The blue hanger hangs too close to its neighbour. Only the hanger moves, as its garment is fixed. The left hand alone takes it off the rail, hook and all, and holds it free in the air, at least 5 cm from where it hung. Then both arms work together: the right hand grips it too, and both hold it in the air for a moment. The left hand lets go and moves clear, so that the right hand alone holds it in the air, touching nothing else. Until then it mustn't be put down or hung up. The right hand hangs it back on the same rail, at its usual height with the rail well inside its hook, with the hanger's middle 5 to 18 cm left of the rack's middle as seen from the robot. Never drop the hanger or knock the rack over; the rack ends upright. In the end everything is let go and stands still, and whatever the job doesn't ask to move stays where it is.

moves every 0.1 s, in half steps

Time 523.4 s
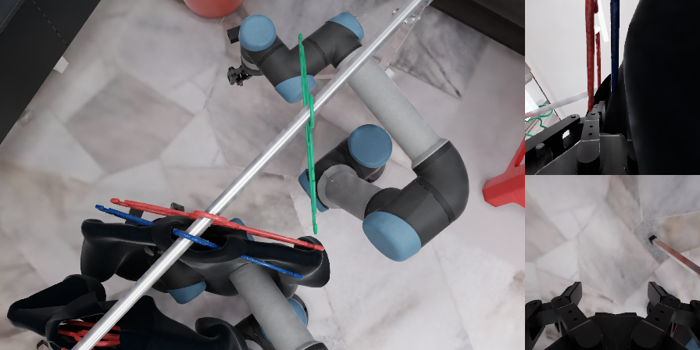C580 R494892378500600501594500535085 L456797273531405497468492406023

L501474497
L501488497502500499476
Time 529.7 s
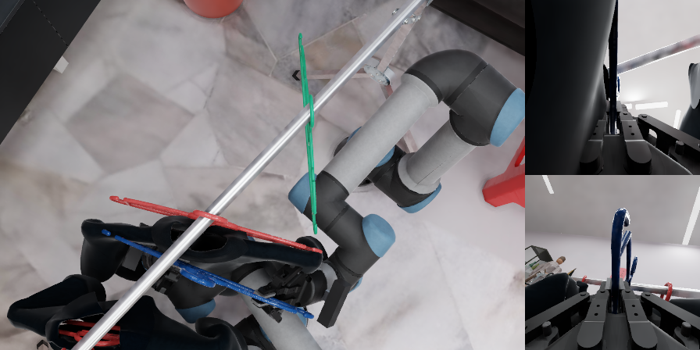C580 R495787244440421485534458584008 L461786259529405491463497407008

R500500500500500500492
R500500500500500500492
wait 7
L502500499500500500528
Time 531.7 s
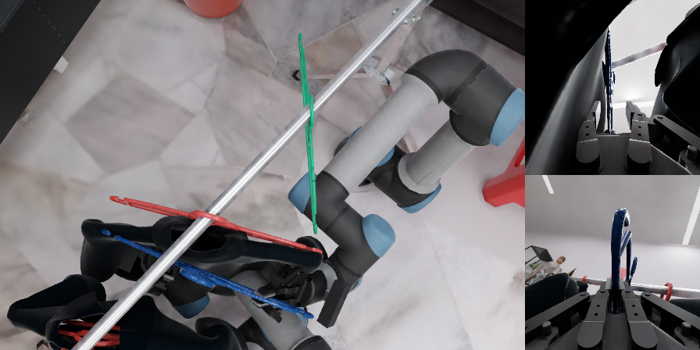C580 R495787244440421485534458584008 L454809259529405491463498407035

L484540494
L495516498
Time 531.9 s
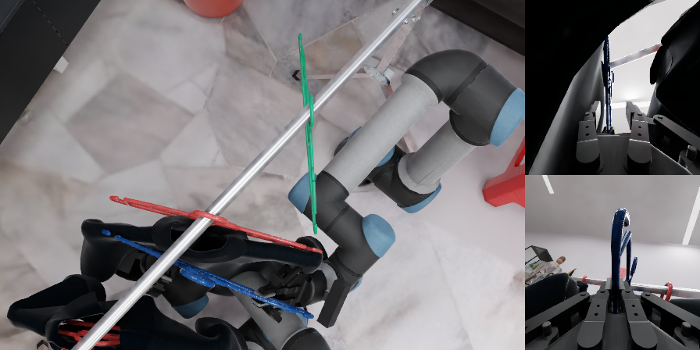C580 R495787244440421485534458584008 L452814258529405491463498407035

L497508499
hold
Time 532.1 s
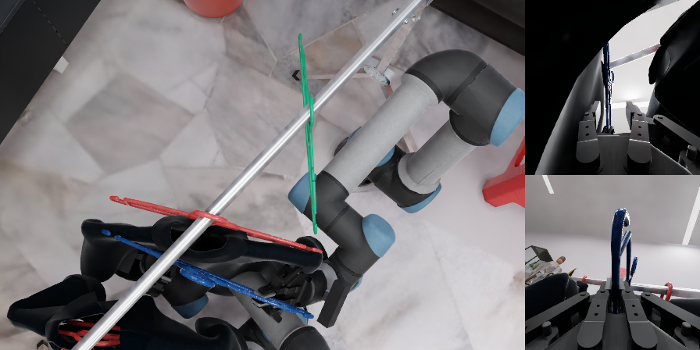C580 R495787244440421485534458584008 L452814258529405491463498407035

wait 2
R495500502
R489500505498500501492
R472500506494496501492
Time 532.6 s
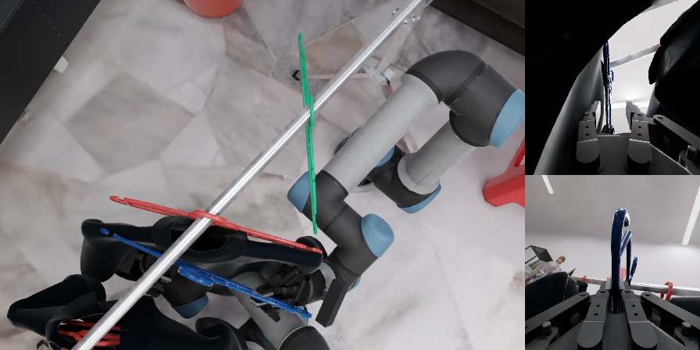C580 R494787244440421485534458584008 L452814258529405491463498407035

R460500504488492503492
R454502505490490502492
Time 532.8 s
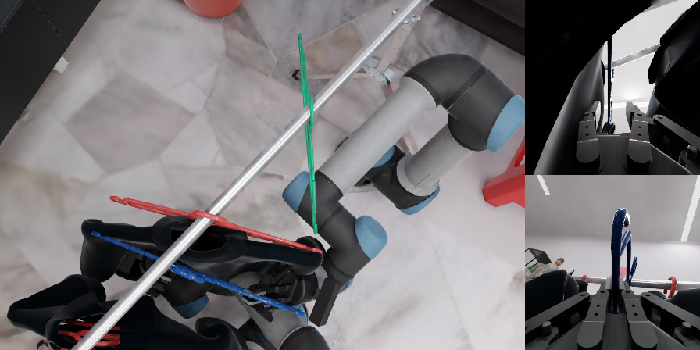C580 R490787245441420487532462587008 L452814258529405491463498407035

R459502507495490502492
R466502508498492501492
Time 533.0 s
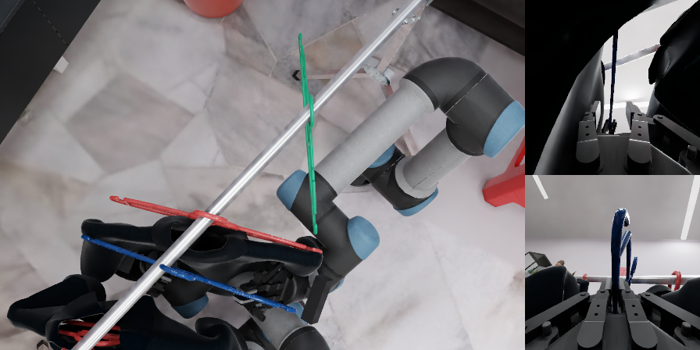C580 R486787245442420486530463588008 L452814258529405491463498407035

R471504508500492500492
R474508509
